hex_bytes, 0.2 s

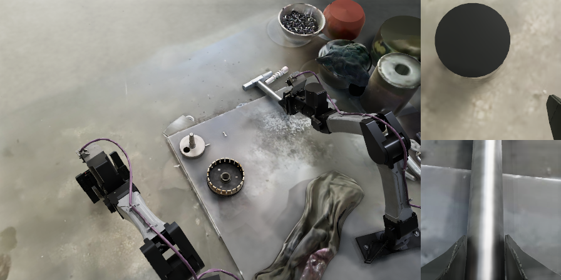R 278 1167 876, -51 38 77, 83 -2 56, 24. L -332 1084 502, -52 61 60, 76 1 65, 86. Camera 1219, 0 86 51, 100 0 0

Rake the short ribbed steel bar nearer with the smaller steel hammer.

7D07F27777B47E281AFFF80080080080080080000E
